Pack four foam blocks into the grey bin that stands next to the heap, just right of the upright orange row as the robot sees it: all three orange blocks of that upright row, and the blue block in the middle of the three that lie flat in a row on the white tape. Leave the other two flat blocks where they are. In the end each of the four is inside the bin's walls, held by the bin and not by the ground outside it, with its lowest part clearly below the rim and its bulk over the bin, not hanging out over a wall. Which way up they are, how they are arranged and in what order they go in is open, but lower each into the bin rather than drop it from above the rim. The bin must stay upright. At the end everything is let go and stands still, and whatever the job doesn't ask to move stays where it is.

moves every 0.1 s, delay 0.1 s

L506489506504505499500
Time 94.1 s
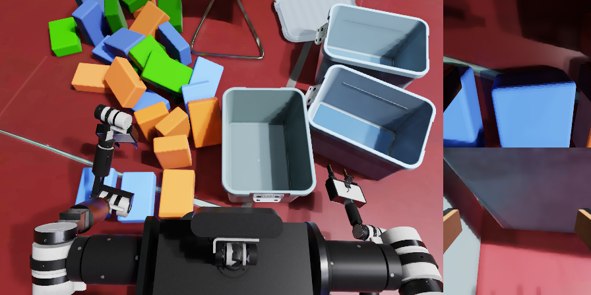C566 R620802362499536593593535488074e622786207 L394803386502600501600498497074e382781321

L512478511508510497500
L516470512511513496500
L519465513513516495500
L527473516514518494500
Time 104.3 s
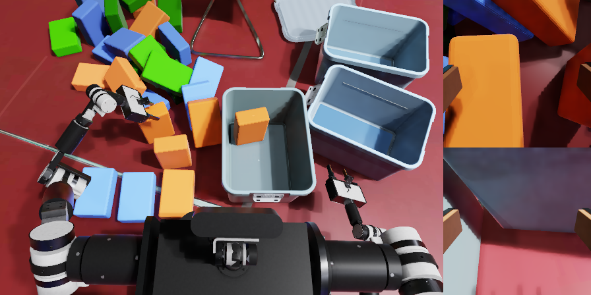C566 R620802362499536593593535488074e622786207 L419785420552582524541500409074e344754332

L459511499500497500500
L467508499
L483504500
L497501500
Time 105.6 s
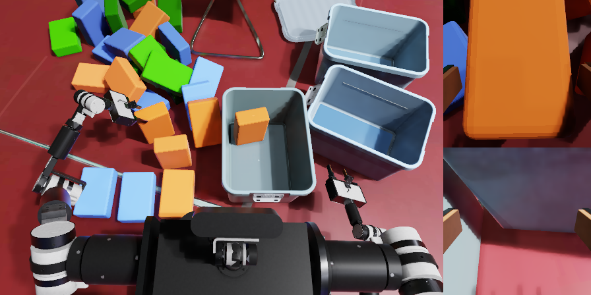C566 R620802362499536593593535488074e622786207 L410795422552582524543499410074e342757328

L510517505
L510516504
L510515504
L506509502500500500463
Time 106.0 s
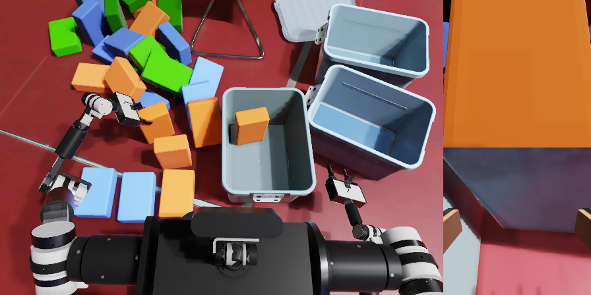C566 R620802362499536593593535488074e622786207 L414802424552582524543499410074e346759328

L502503501500500500463
L501501500500500500471
L500500500500500500471
L500500500500500500471
hold
L500484500
L500468500
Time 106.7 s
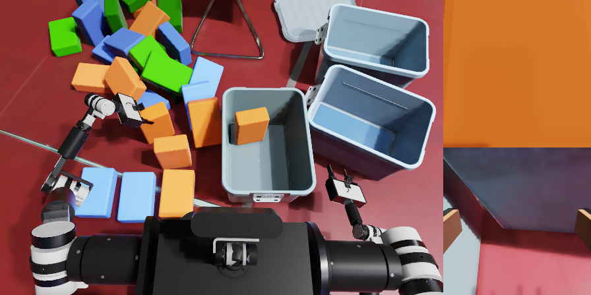C566 R620802362499536593593535488074e622786207 L415800423552582524543499410066e346758330

L500452501
L500442501
L500437502
L500437502
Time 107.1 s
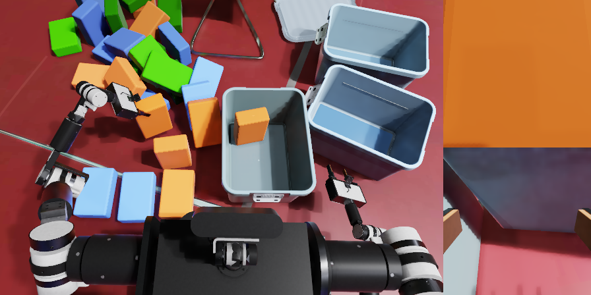C566 R620802362499536593593535488074e622786207 L415778423552582524543499410066e345750335

L500436502e504474519
L500436502e507473520
L506436500501502500490
L510438499501504500490
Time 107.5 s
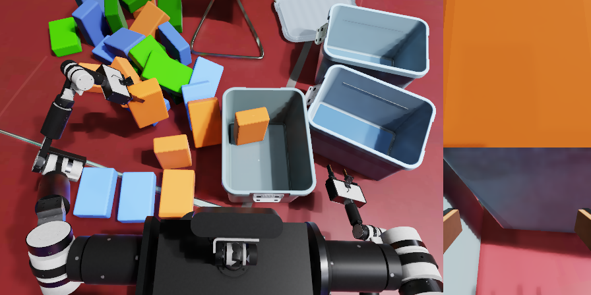C566 R620802362499536593593535488074e622786207 L415750423552582523542499409066e347737344

L524443497501505500490
L536449494500506500490
L547464491500506499490e536484522
L557474489501505499490e543494520
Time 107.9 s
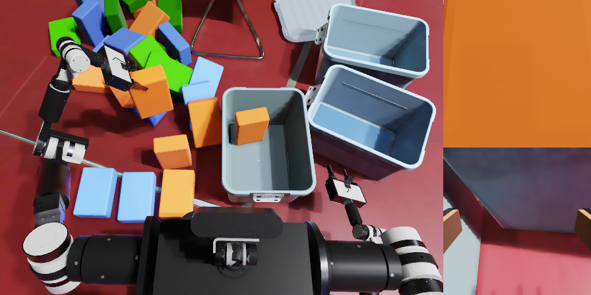C566 R620802362499536593593535488074e622786207 L430730420554582519534499406066e357725353

L562485488501505500490
L561493487500505500490
L561497487500504500490
L562499487500504500490e551506509
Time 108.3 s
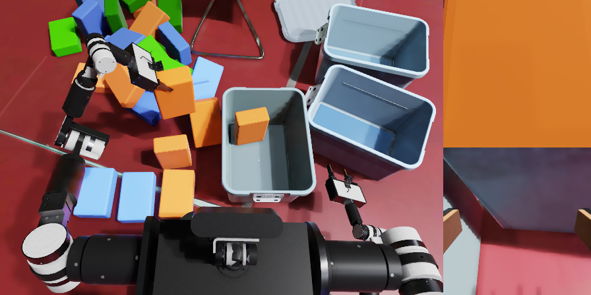C566 R620802362499536593593535488074e622786207 L456726415555582516528500404066e375724359

L562500487500504500490e555507507
L565500486500505499490
L562499486500505500490
L562499486500504500490
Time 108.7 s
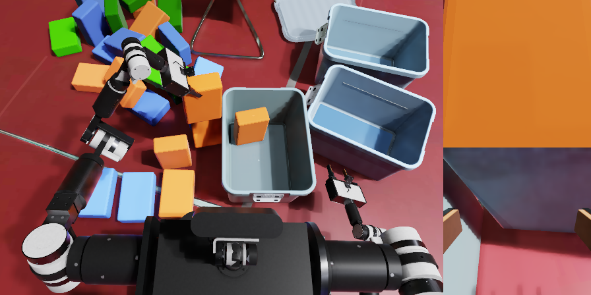C566 R620802362499536593593535488074e622786207 L483726408556582512521500402066e396724361

L561499487500504500490e550496498
L560500487500504500490e549494497
L562499486500504499490
L562499486500504500490
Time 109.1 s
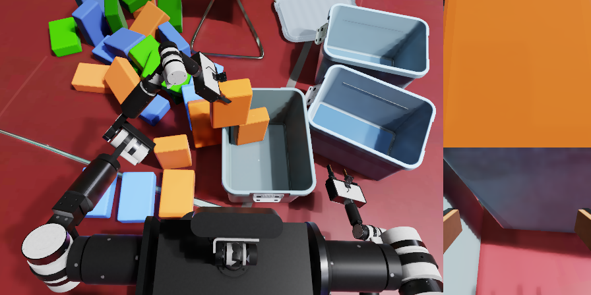C566 R620802362499536593593535488074e622786207 L510726403557582509516500401066e415721360

L557509487500505500490
L553518488500505500490
L535535492
L520550495e500522496
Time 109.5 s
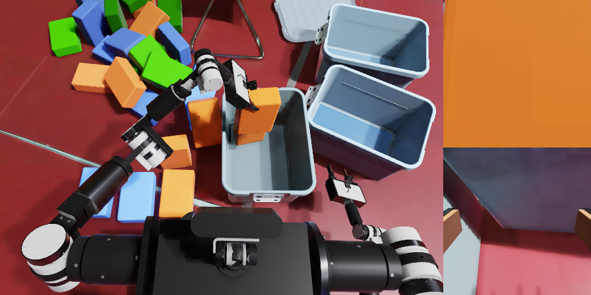C566 R620802362499536593593535488074e622786207 L531734398557582506510500401066e427721357

L508557497e489527497
L500557499
L500558499
L500558499
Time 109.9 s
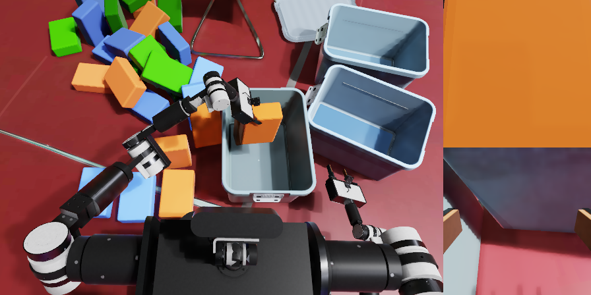C566 R620802362499536593593535488074e622786207 L534759397557582506510500401066e425733354

L499558499
L499559499e492527490
L499556499e495524490
L499554499
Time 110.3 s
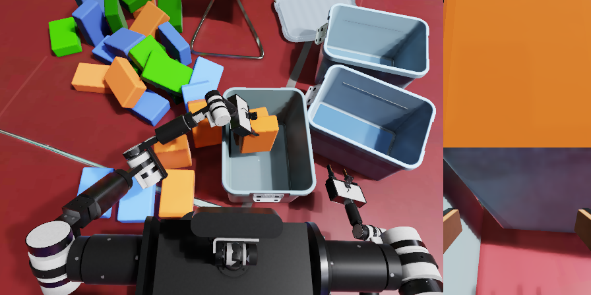C566 R620802362499536593593535488074e622786207 L534783397557582506510500400066e423745349

L499543498
L499533499
L500524500
L500518499
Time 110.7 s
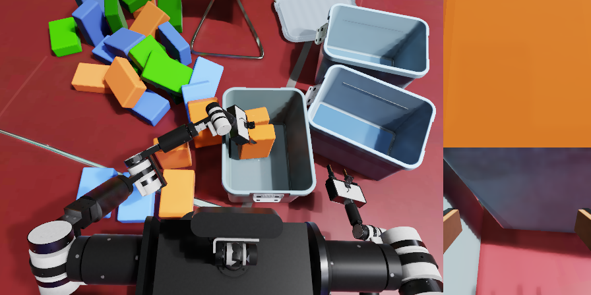C566 R620802362499536593593535488074e622786207 L533799397557582506510500401066e422752346

L500510499500500500514
L500503500500500500508
hold
Le504503497
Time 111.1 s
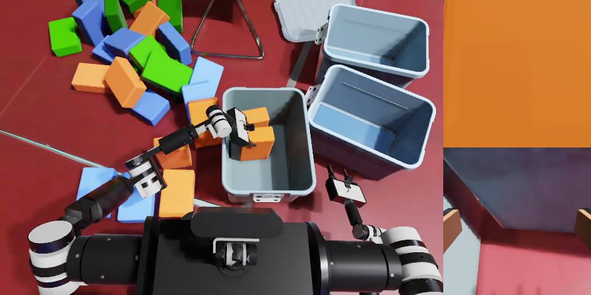C566 R620802362499536593593535488074e622786207 L534801397557582506510500401074e422753345

Le504503497
hold
hold
hold
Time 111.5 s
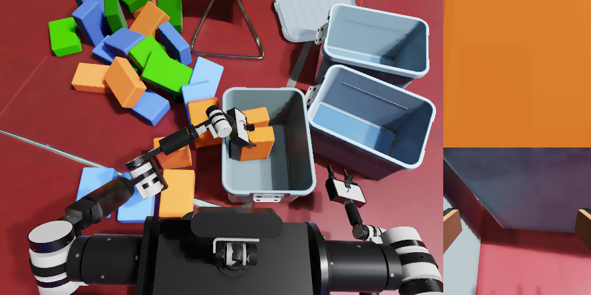C566 R620802362499536593593535488074e622786207 L534801397557582506510500401074e423754344

hold
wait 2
L497488499
L493475499
L493470500
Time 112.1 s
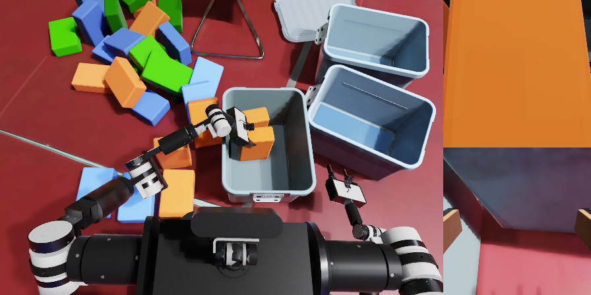C566 R620802362499536593593535488074e622786207 L532796396557582506510500400074e422753345

L493470500
L491467500
L490465500
L476464498
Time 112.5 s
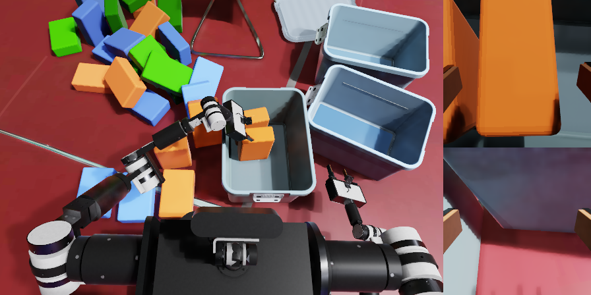C566 R620802362499536593593535488074e622786207 L528782396557582506510500400074e416750349

L463464497
L452478496
L446490494500498500500
L443497493
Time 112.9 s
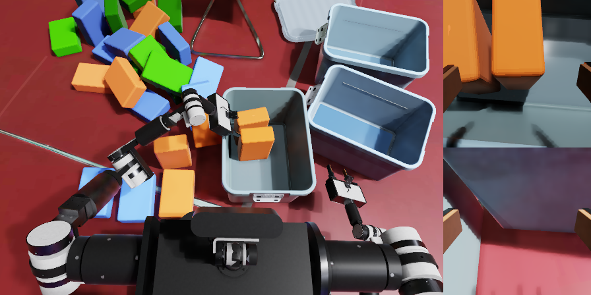C566 R620802362499536593593535488074e622786207 L508771394557582506511500401074e402750350

L444500493
L443503493
L442506494e458517484
L442509493e459518480
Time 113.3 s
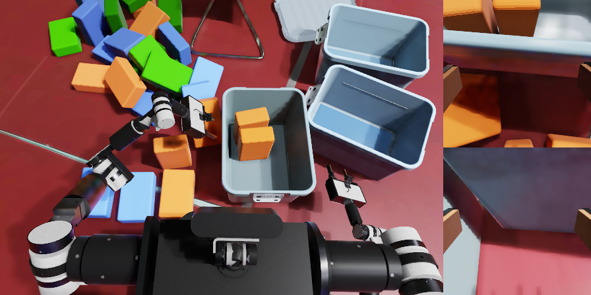C566 R620802362499536593593535488074e622786207 L480773391557582506511500401074e380757345

L444512492500498500500
L445515493
L445517493
L445518493
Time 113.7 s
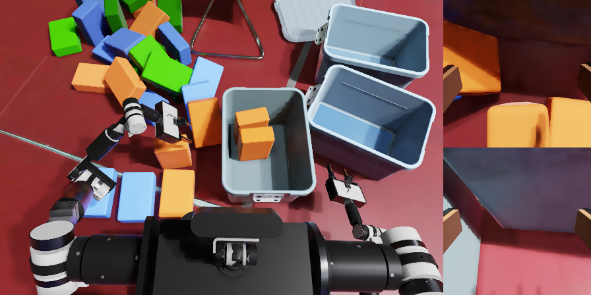C566 R620802362499536593593535488074e622786207 L459778389557582507513500401074e364762336

L445519493
L448518493
L452517493499499500500
L461514494
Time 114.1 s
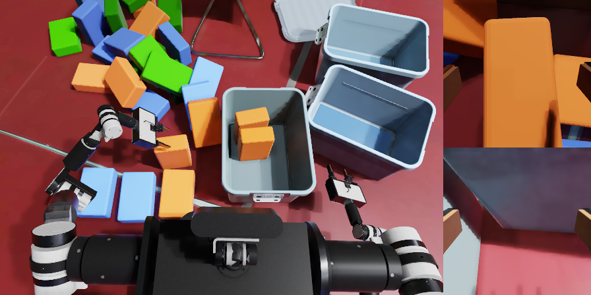C566 R620802362499536593593535488074e622786207 L437785386557582507513500401074e347764325

L470510496
L485505498
L496502500e501504497
Le503504499
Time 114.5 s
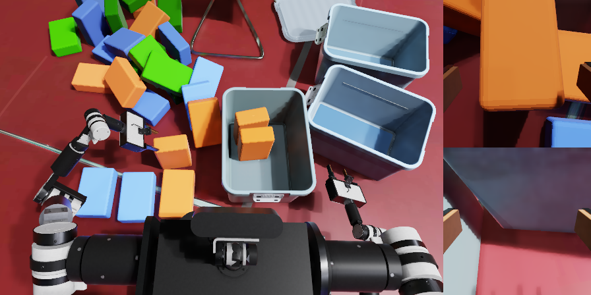C566 R620802362499536593593535488074e622786207 L429788385557582507513499401074e341764320

hold
hold
hold
L503506499500499500500
L506511498501498500500
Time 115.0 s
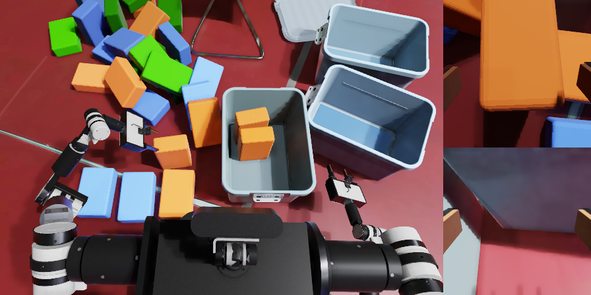C566 R620802362499536593593535488074e622786207 L430789385557582508514500401074e342765319

L508512499
L508512500
L507511501
L507511501
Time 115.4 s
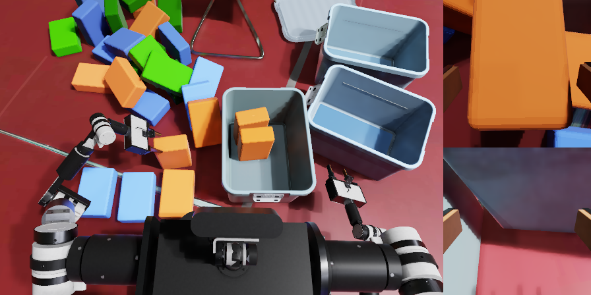C566 R620802362499536593593535488074e622786207 L433794385557582509515500401074e344769318

L510514501
L512516501
L511516502
L510515502
